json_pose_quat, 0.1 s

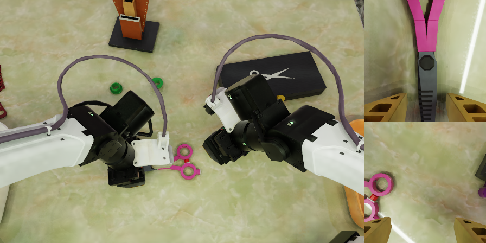R 261 -113 78, 35 28 -89, 64 -77 1, 60. L 209 75 15, 3 -24 -97, -99 -14 1, 36. Camera 2 3 707, 42 -4 -91, -2 -100 4
{"right": {"position": [0.261, -0.113, 0.078], "rotation": [0.076, -0.914, -0.331, -0.222], "gripper": 0.060}, "left": {"position": [0.209, 0.075, 0.015], "rotation": [0.083, 0.749, -0.651, 0.091], "gripper": 0.036}}

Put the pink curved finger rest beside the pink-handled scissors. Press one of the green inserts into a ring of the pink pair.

{"right": {"position": [0.260, -0.138, 0.073], "rotation": [0.060, -0.939, -0.264, -0.211], "gripper": 0.054}, "left": {"position": [0.210, 0.077, 0.052], "rotation": [0.082, 0.751, -0.649, 0.086]}}
